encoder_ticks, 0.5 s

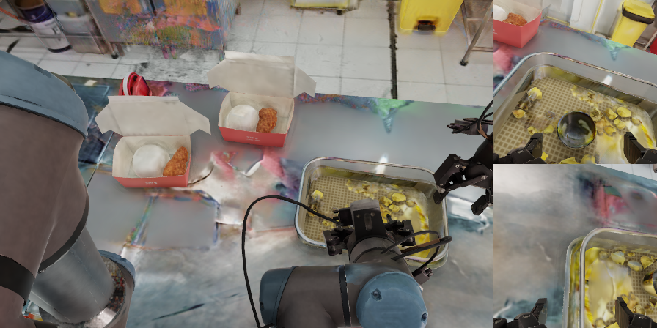R joints 72 -78 111 -102 -81 -21, 451 -266 104, -28 26 -92, 1 96 27, 75. L joints 10 -75 130 -154 -47 87, 387 -99 94, 68 0 -74, 22 -95 20, 87. Camera 71 5 769, 52 19 -83, 20 -97 -9
2867,1160,3311,888,1130,1810,75,2161,1194,3528,290,1508,3038,87

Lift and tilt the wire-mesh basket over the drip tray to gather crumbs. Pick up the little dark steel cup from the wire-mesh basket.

2871,1171,3344,850,1132,1818,35,2183,1309,3608,-100,1525,3428,78
